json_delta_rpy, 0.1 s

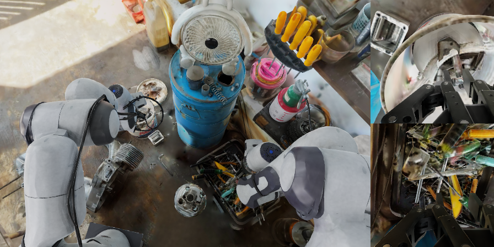R 407 -199 222, 3 4 -100, -82 57 0, 39. L 586 359 155, 12 -2 -99, 18 98 0, 22. Camera 162 1 1286, 36 9 -93, 20 -98 -1

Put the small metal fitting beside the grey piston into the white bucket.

{"left": {"position": {"x": -0.4, "y": -0.1, "z": 0.4}, "rotation": {"roll": 0.0, "pitch": -0.1, "yaw": -0.2}, "grip": 0.40}}
